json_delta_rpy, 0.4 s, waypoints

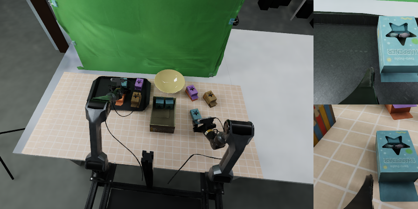R 338 -243 28, 82 28 -50, 32 -95 -2, 72. L 557 300 30, 77 7 -63, 7 -100 -2, 73. Camera -170 11 982, 54 3 -84, 8 -100 2

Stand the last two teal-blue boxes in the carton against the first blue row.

{"right": {"position": {"x": 17.6, "y": 5.5, "z": -10.0}, "rotation": {"roll": -0.5, "pitch": -0.6, "yaw": 0.0}, "grip": 0.65}, "left": {"position": {"x": 15.9, "y": 1.3, "z": -8.0}, "rotation": {"roll": -0.7, "pitch": -1.1, "yaw": 0.9}, "grip": 0.65}}
